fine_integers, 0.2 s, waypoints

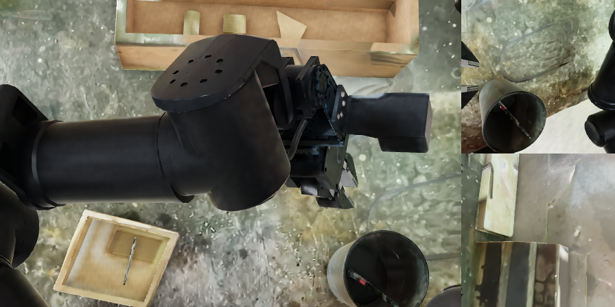R 565 -226 113, 95 16 -28, 16 -99 -2, 107. L 253 12 149, -33 -49 -81, -93 29 21, 21. Camera 154 192 842, 20 -7 -98, -1 -100 7
56474,-22578,11262,-24201,-1706,-18156,10660,25309,1188,14900,15689,-19786,2467,2092

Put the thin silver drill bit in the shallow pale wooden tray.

56474,-22578,11262,-24201,-1706,-18156,10660,29673,3366,12930,18925,-19547,1836,2562
